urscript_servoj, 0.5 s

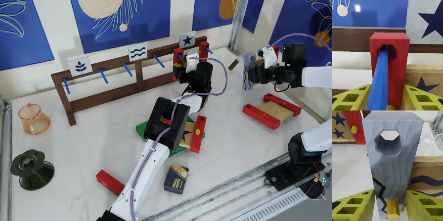R joints -19 70 34 4 -19 -11, 361 -375 145, 86 5 -50, 5 -100 -1, 32. L joints -50 162 133 31 -53 2, 544 -145 134, 100 3 2, 3 -100 0, 33. Camera -200 257 693, 65 -29 -70, -41 -91 0
servoj([-0.3402, 1.2180, 0.5992, 0.0658, -0.3399, -0.1866]) # right
rq_move(166) # right
servoj([-0.8813, 2.8190, 2.3196, 0.5397, -0.9195, 0.0317]) # left
rq_move(165) # left

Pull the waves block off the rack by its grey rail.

rq_move(255) # right
servoj([-0.8758, 2.8224, 2.3273, 0.5172, -0.9149, 0.0254]) # left
rq_move(255) # left
